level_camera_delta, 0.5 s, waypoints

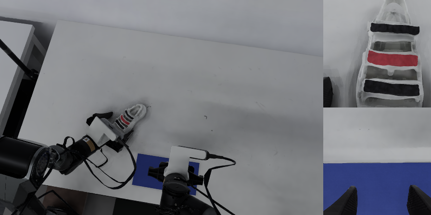R 40 838 115, 6 89 44, 98 2 -17, 43. L -140 914 265, 58 52 62, 74 -3 -67, 88. Camera 930, 0 94 34, 100 0 0

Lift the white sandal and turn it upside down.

R500500500500501500499 L511495502504504498460
